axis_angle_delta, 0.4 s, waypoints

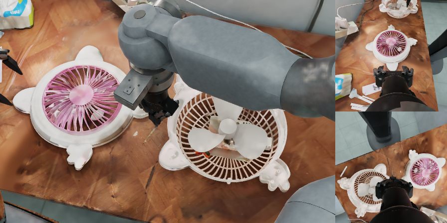R 422 33 122, 1 -1 -100, 17 98 -1, 1. L 409 393 59, 13 -41 -90, -96 -29 0, 86. Camera 16 -161 986, 45 19 -87, 39 -92 0

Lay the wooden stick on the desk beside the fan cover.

right position: -5.3 3.2 -1.7; rotation: 0.03 0.10 -0.99 3.9; gripper: 0.0
left position: 0.0 0.0 0.0; gripper: 8.6
